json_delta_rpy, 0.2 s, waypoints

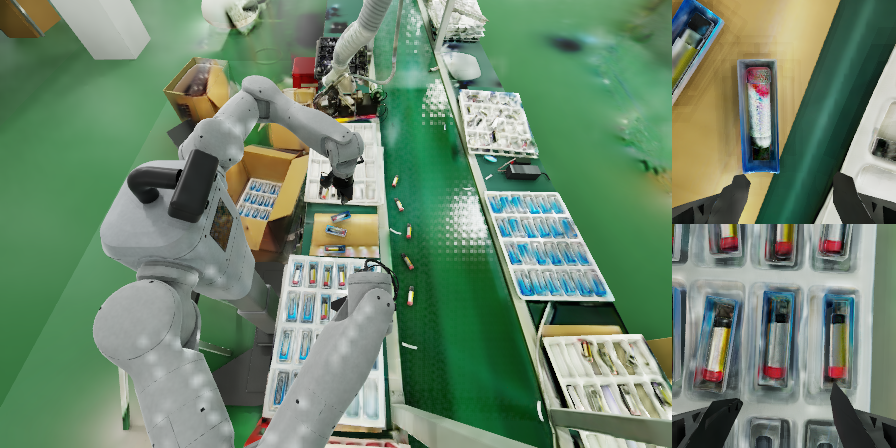R 366 -109 204, 1 21 -98, 100 -3 0, 45. L 321 309 115, -1 1 -100, -34 94 1, 41. Camera 307 -283 917, -1 52 -86, 100 0 -1

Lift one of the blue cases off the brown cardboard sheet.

{"right": {"rotation": {"roll": 0.0, "pitch": -0.1, "yaw": 0.0}, "grip": 0.53}, "left": {"position": {"x": 1.0, "y": -3.3, "z": -13.7}, "rotation": {"roll": 0.1, "pitch": 0.0, "yaw": -0.1}}}
